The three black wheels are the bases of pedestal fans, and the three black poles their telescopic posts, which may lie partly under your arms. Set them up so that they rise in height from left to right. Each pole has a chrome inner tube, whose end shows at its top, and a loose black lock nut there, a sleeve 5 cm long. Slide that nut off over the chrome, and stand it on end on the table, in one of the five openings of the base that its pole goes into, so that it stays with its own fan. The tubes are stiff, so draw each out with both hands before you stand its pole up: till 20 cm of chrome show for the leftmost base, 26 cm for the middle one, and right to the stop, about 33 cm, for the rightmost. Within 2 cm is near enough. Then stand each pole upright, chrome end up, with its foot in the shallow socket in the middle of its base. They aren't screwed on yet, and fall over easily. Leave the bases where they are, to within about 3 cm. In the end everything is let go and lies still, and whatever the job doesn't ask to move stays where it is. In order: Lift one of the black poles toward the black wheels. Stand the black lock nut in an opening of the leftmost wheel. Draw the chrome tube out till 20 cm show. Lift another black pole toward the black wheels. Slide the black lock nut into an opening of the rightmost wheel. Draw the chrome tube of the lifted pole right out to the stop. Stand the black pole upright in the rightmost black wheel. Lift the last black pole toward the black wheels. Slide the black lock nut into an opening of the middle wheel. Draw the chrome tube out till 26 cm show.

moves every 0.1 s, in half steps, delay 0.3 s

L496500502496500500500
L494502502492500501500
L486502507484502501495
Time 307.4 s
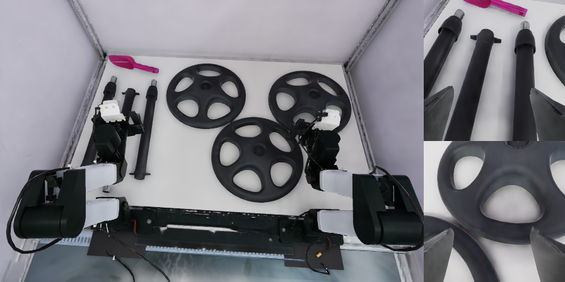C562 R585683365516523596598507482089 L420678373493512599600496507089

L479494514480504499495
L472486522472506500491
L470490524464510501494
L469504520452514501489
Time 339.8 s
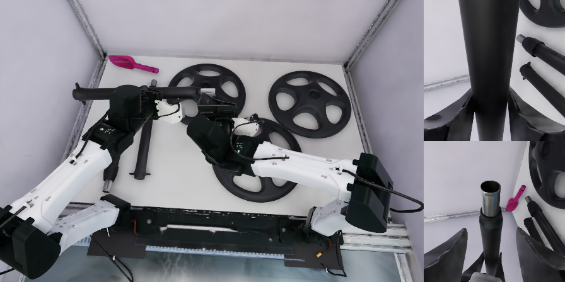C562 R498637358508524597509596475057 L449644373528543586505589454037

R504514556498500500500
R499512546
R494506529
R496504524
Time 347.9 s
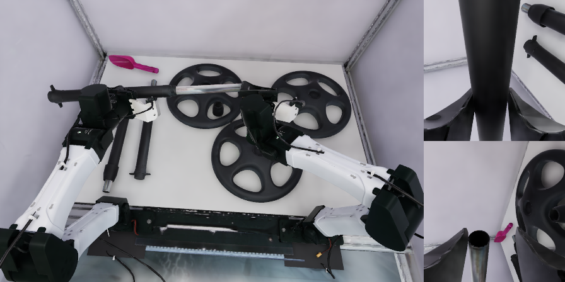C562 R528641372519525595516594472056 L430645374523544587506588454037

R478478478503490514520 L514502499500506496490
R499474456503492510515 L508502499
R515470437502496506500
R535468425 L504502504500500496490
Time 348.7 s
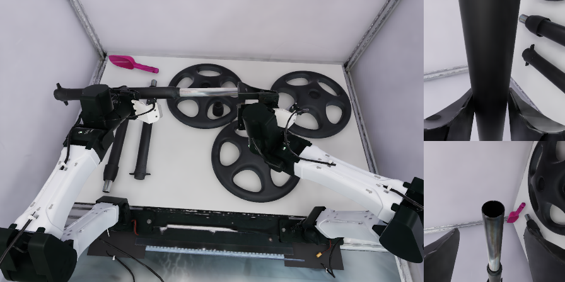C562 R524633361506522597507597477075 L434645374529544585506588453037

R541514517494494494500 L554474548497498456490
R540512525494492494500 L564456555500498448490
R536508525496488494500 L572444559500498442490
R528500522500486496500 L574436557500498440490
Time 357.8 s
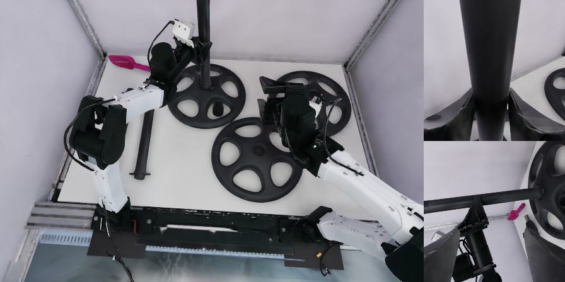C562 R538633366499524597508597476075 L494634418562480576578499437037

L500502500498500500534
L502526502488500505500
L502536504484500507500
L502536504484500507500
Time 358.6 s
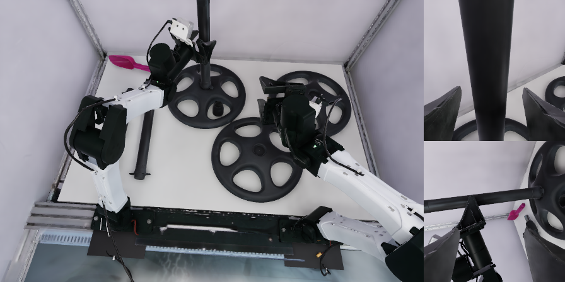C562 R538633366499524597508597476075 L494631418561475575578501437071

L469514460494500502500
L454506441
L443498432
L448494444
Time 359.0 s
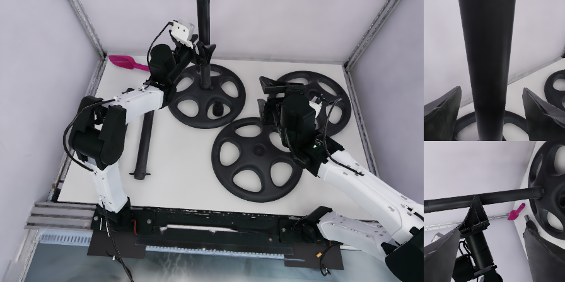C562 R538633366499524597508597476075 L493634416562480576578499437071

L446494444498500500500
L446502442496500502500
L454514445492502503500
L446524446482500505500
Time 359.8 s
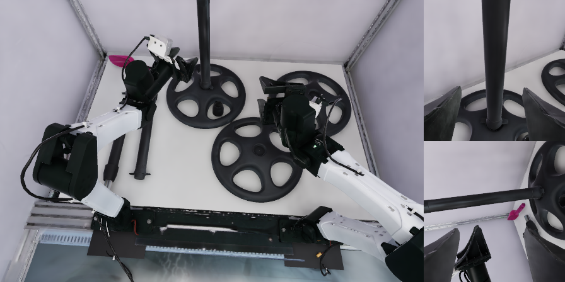C562 R538633366499524597508597476075 L477632399559483579580499440071

L439598466441494518500
L431604463435490521500
L433606461433490523495
L435602459433492523495
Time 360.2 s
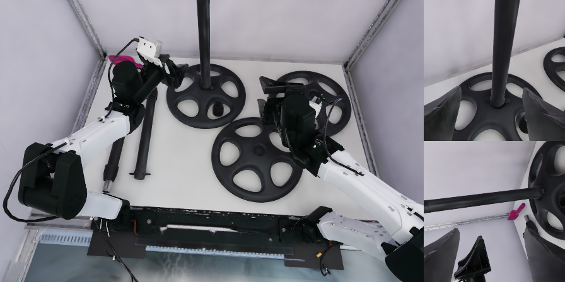C562 R538633366499524597508597476075 L469635394556497583582495444071

L433588459435492521494
L431580457437492521500
L432576453439492518500
L434576451439492518500
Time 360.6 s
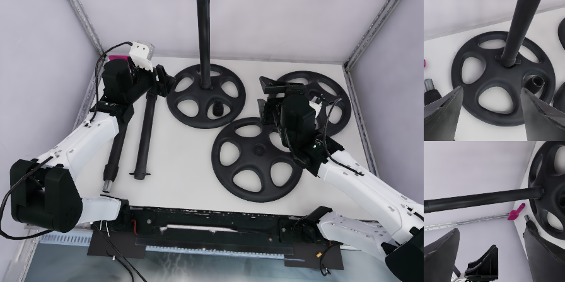C562 R538633366499524597508597476075 L458647389549526583587488452067

L434578449439492518500
L434582449437492519500
L432588451435490521500
L430590449433488521500
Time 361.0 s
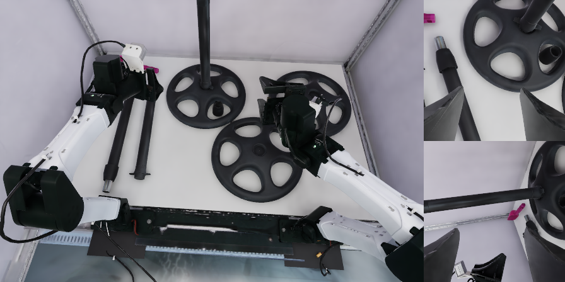C562 R538633366499524597508597476075 L448654384541549577591485461065

L426586447433488521500
L426580445435488521500
L424576443435488521500
L426576441435488521500
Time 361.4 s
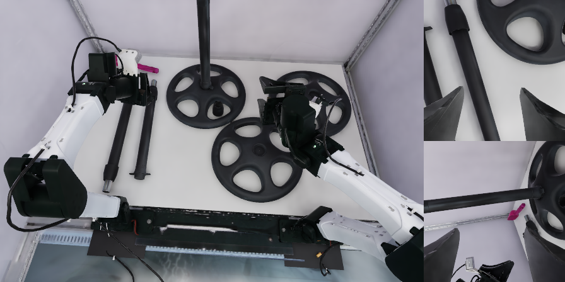C562 R538633366499524597508597476075 L438663379531571563594485470065

L425574439435488521500
L425572437435488521500
L429566437437488519500
L436556441443488516500
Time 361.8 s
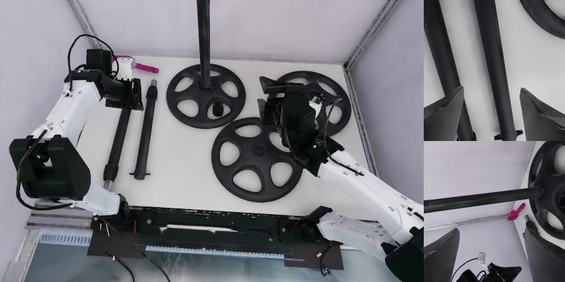C562 R538633366499524597508597476075 L427671374520588544597487481065

L446546446451490514500
L456538451457492511500
L463530457463494511500
L469526462467496508500
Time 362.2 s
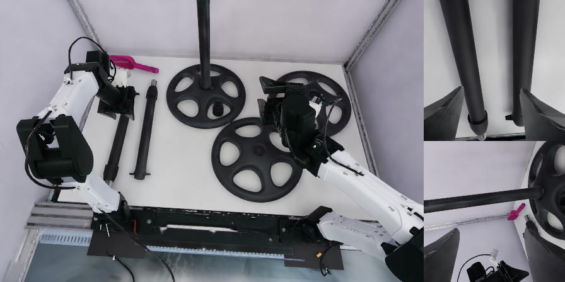C562 R538633366499524597508597476075 L418679369510597523599492489065

L473524464470496506500
L480518467474496504500
L480518467476496504500
L482518469476496504500
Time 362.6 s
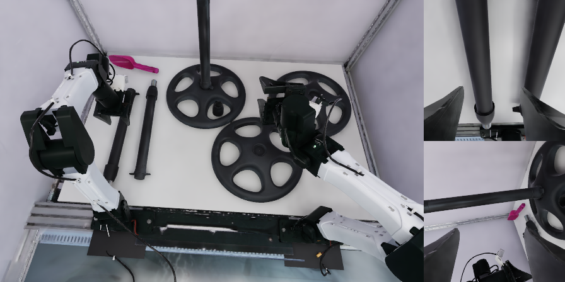C562 R538633366499524597508597476075 L414682366506599513600495492065

L480518469474496504500
L480520469474496504500
L484516471478498502500
L490512473480498501500
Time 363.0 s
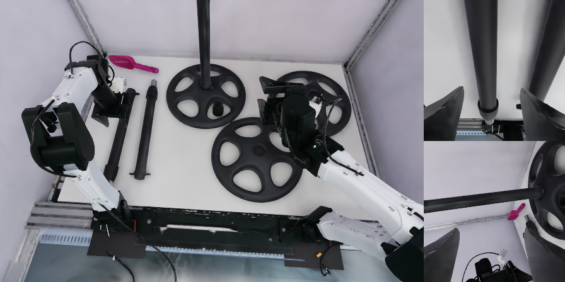C562 R538633366499524597508597476075 L412683365503600508600497494065

L494508474484498499500
L496506476484498499500
L496508476484498499500
L496508476484498499500
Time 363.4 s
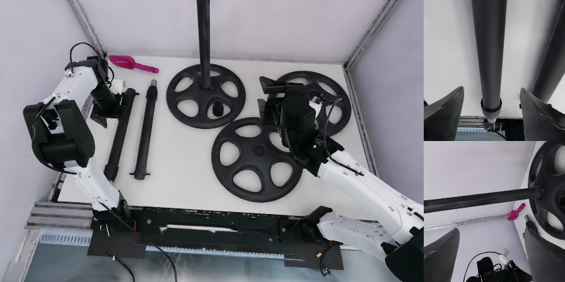C562 R538633366499524597508597476075 L410684365502600506600498494065

L496508478486498499500
L497504482490498499500
L497500490
hold
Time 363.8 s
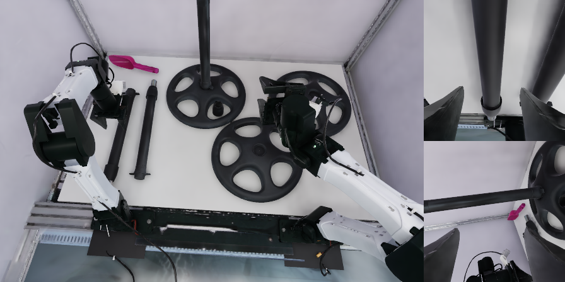C562 R538633366499524597508597476075 L410685363502600501600498495065

hold
hold
hold
L500514502
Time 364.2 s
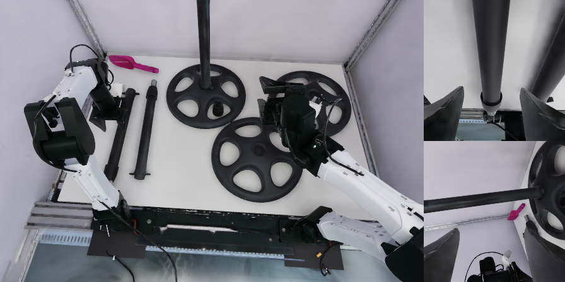C562 R538633366499524597508597476075 L409685362502600498600497496065

L500528502
L498550502
L498566500
L498572498
L498562502
L498542504
L498536504
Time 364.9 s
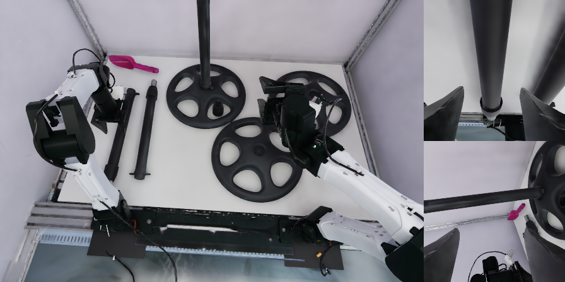C562 R538633366499524597508597476076 L409691361503600497600497496065

L500534502
L500538498
L502538496
L502536494
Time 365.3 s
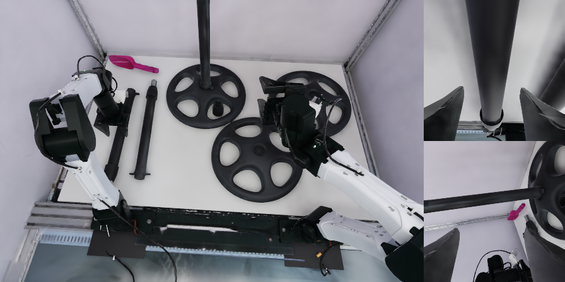C562 R538633366499524597508597476076 L409695362502600498600497496065

L500534494
L500532494
L500526496
L502522496
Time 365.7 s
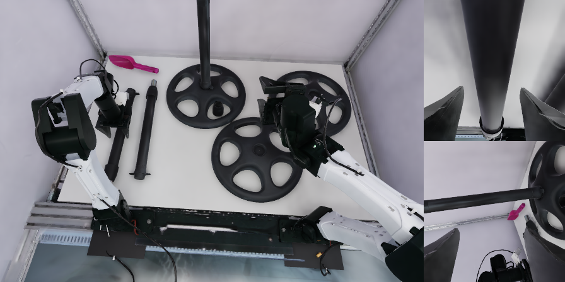C562 R538633366499524597508597476076 L409699362502600498600497496065

L502518494
L501516492
L501516492
L501514490
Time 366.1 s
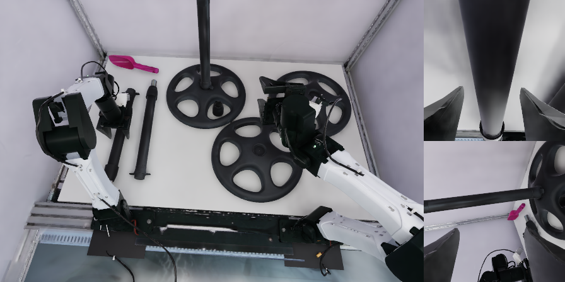C562 R538633366499524597508597476076 L409700362502600499600498496065

L501512492
L502508496
hold
hold
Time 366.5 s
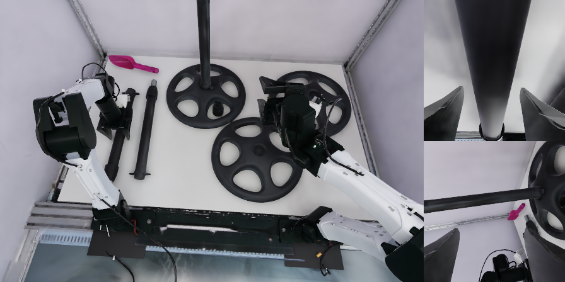C562 R538633366499524597508597476076 L409702361503600498600497496065

hold
hold
hold
L500498500500500500460
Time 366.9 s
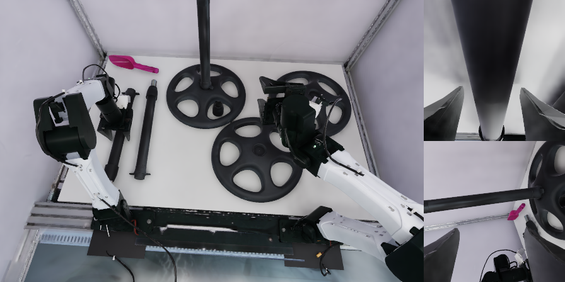C562 R538633366499524597508597476076 L409702361502600498600498496065

L500498500500500500460
L500498500500500500460
L500498500500500502464
L500498500500500502464
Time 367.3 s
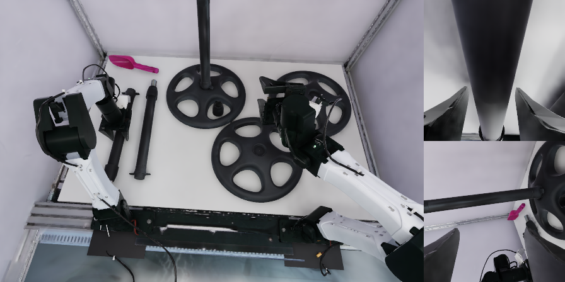C562 R538633366499524597508597476076 L409702361503600498600497496037

L500498500500500502464
L498488498
R500500502 L498478498
R500502502502496500500 L502460502500498498490
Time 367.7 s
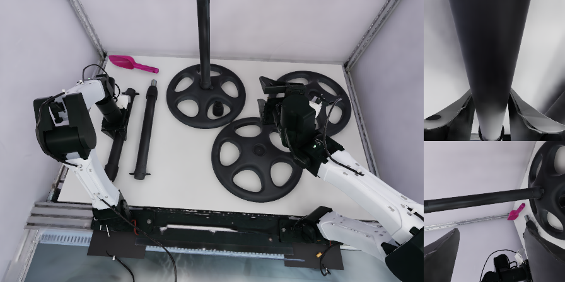C562 R538633366499524597508597476076 L409702361503600498600497496037

R500502504502492500500 L506444506500494496490
R500504504504488500500 L517422511499488490490
R494502502506484500500 L527408518501480484490
R490500503510478497500 L542410521502470476490
R488494503514474497500 L557418518500462468490
R488492503516470497500 L571428513499458460490
R486488503518468499500 L577432512499454456490
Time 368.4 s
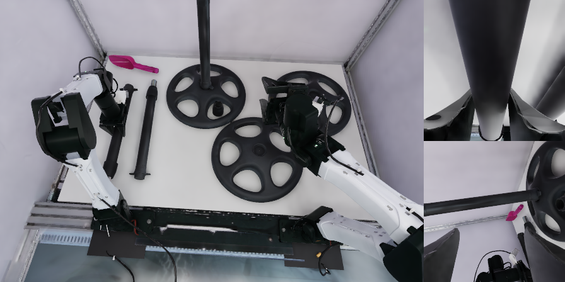C562 R540635367497525597509597476076 L410694364505600499600495500037

R484486501520464499500 L581436516501450454490
R482484501522462498500 L584434518505448454490
R482486501522460496500 L586428522509448453490
R478488502522458496500 L586420524515448453490
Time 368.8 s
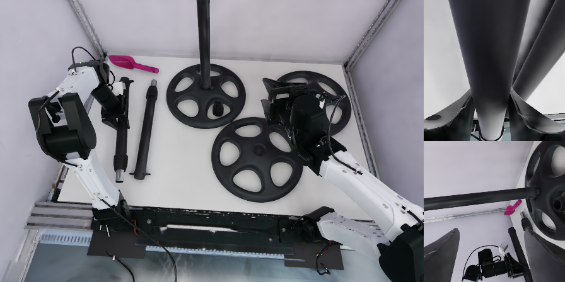C562 R542637369488522597511597480076 L418689365520598500597481517037

R478490500522458494500 L588414524521448452490
R478490498524456494500 L590408524525448452490
R478488496524456494500 L590406528529448452490
R478486496526456496500 L593408531531450452490
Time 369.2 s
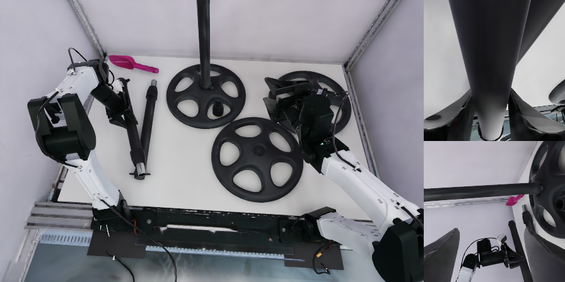C562 R543638371477517596513598486076 L427686366533594507586467538037

R477486494526458496500 L595408537535452451490
R479486493526458496500 L597406539537454451490
R481486491528458494500 L595402543541456451490
R483484491528458494500 L594396545545456453490
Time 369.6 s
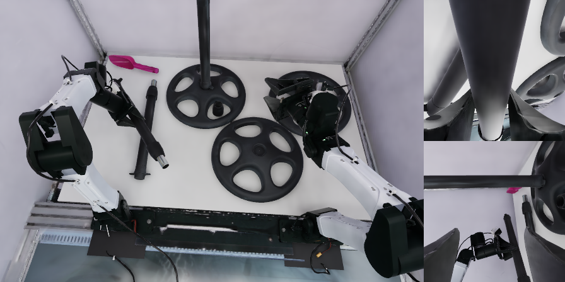C562 R543639373463512592515599493076 L436681365541588522570454555037

R483484491528458494500 L590392550549456454490
R483482489528458494500 L588388552551456456490
R483478491530458494500 L584384558555456458490
R483472491532458494500 L579384562557454462490
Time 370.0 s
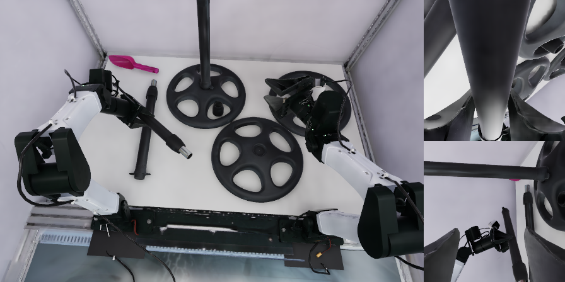C562 R543641374450508587516599500076 L447677365544580540550441563037

R485466493534458494500 L571380565560452466490
R487462493536460493500 L567374567564450465490
R487462491532468494500 L547378567556462470490
R487466489530470494500 L545370569560460472490
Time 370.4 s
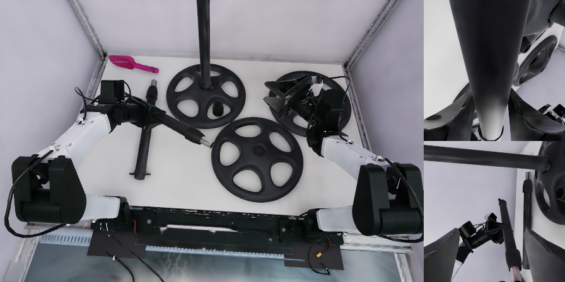C562 R543644375438505579515599506076 L458674366542570558532429563037

R489470491530470494500 L547364569564458471490
R491472493526474494500 L542370559560466474490
R496478494524476494500 L546364553562468471490
R493476490520482497500 L526364554556474472490
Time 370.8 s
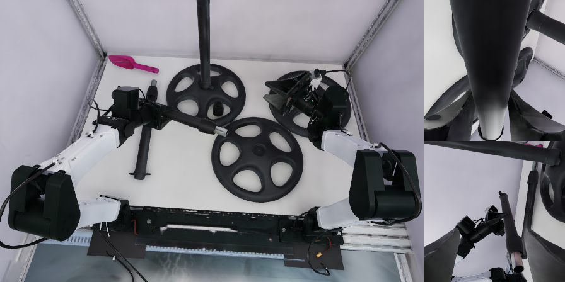C562 R543643375429499571514598515076 L465672370532562572519422559037

R493474490522482496500 L526360558560470472490
R493476492520484497500 L534362552558474472490
R496478494518484497500 L538364547558474472490
R496478496516484497500 L535370546556476472490
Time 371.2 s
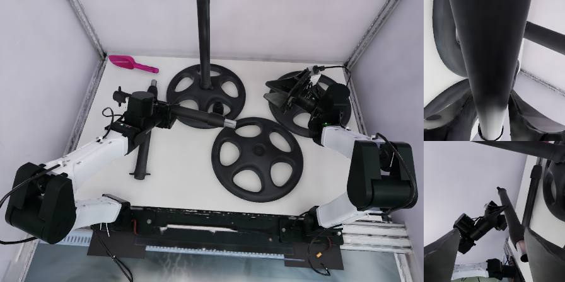C562 R543643375425497566514597520076 L469670372525555580513416553037

R498480496516486497500 L529376544552476472490
R496482496514486497500 L525380542550476470490
R496482494512488497500 L521384539546480471490
R496482494512488497500 L521382537546482471490
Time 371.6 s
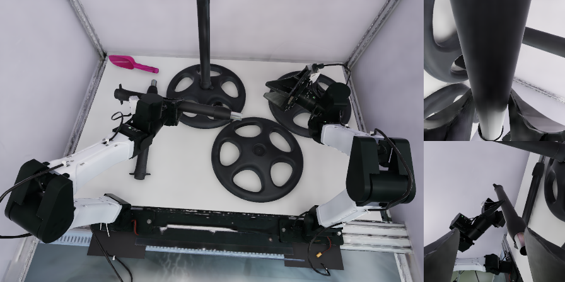C562 R543642376422495562513596524076 L474667374518546587510411545037

R498482496514488497500 L523382534546482471490
R500484496514488499500 L525380534546482471490
R500488498510490499500 L524382530544486469490
R498490496508492499500 L518384529542490469490
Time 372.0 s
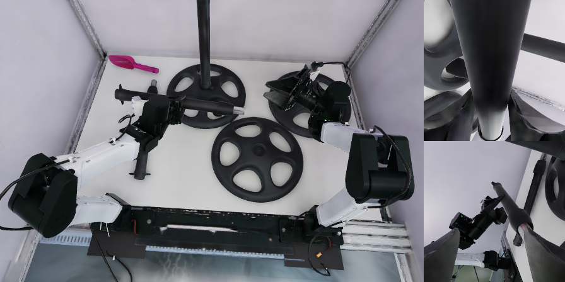C562 R542642375420494559513596526076 L475666376512541590508409540037

R498488496506494500500 L514382527540492469490
R498488496506496498500 L514384525538494469490
R498490496506496498500 L514388523536494469490
R498492498 L516390521536496469490
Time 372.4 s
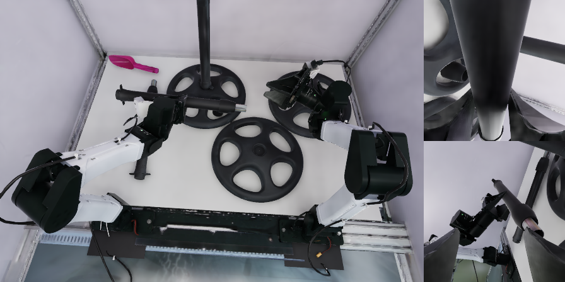C562 R543642375418493557512595529076 L476665377509538592507407537037

R498494498 L516392521534496471490
L515400519532498474490
L513410515528498478490
L511418513525500482490
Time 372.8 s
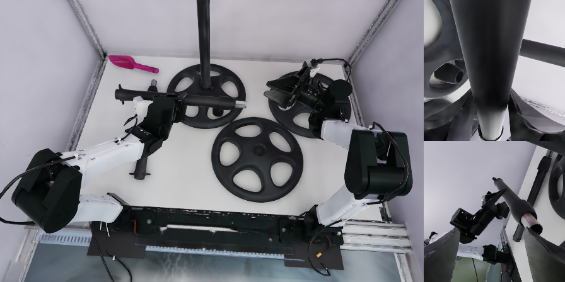C562 R542640375417492555512594531076 L476663378509534593503406534037

L509430511521500484490
L507448508515500489490
L504472504510500493490
L502494502
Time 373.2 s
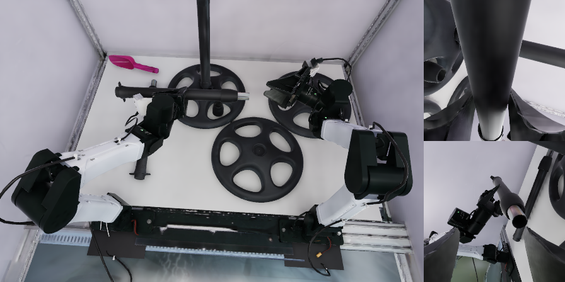C562 R542640375417492555512594531076 L478655380510526596496404527037

L502508500
L500512498
L500512498
L500512498
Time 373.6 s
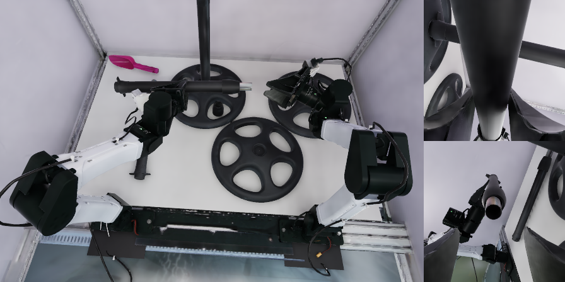C562 R542641375417492555512594531076 L478650381510520597492403521037

L500512498
L500512498
L500512498
L500512498
L500512498
R484502503 L500512498
R468504506 L500512498
R443506510 L500510498
R419510514498498500500 L500510498
R427514517 L500510498
R435518521494504500500 L500510498
R448526524492506501500 L500510498
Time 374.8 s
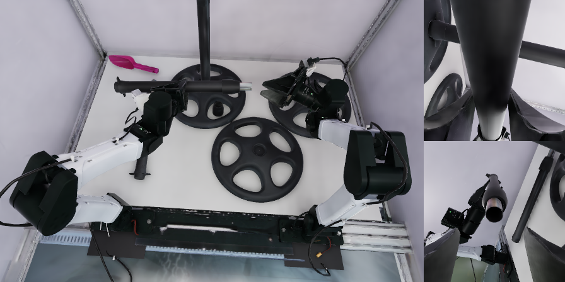C562 R536640374416492553512593534076 L478650381510520597492403521037

R451528522490508501500 L500508500
R453526519492506501500 L500508500
R469524518492506499500 L500506500
R477522518494506498500 L500506500
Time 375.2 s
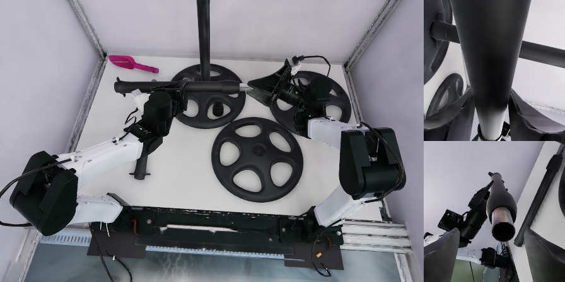C562 R526640375415491552511593534076 L478651381510521597492403522037

R479522518494504498500 L500506500
R477522514494504498500 L500504500
R475522512492502499500
R475522512492502499500
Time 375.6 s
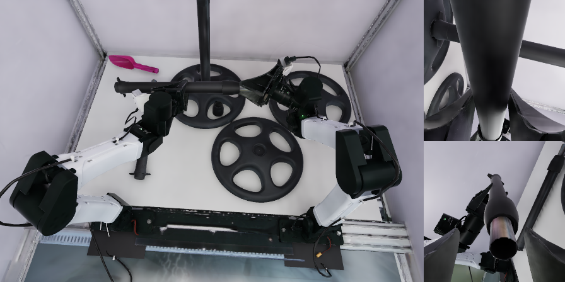C562 R522640376416491553512593534076 L478651381510521597493403522037

R477522512494502500500
R479522512494502500500
R485522511494502498500
R491518509
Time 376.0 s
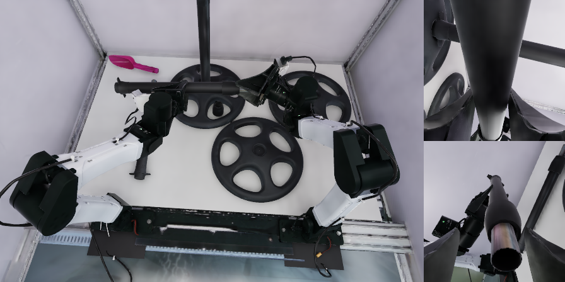C562 R519641377416491553512593534076 L478651381510521597493403522037

R493514509
R492516507
R492516507
R494516506
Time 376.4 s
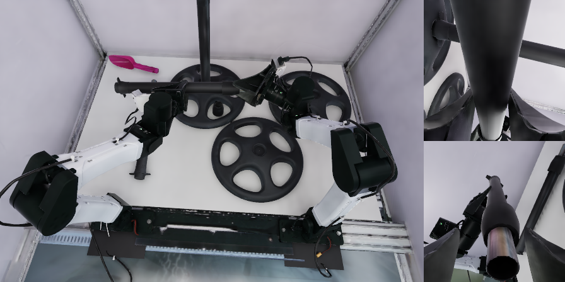C562 R518642377416492554512593534076 L478651381510521597493403522037

R496514504
R498508502
hold
hold
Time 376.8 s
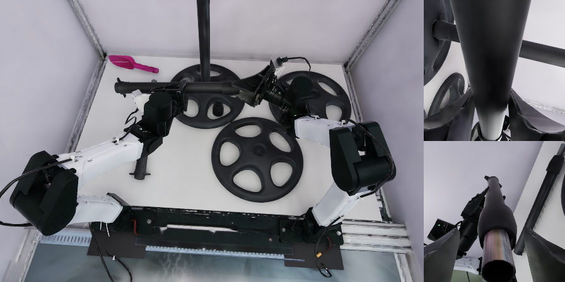C562 R517643378416493554513594532076 L478651381510522597493403522037

hold
hold
R500498500500500500460
R500498500500500500460
R500498500500500502460
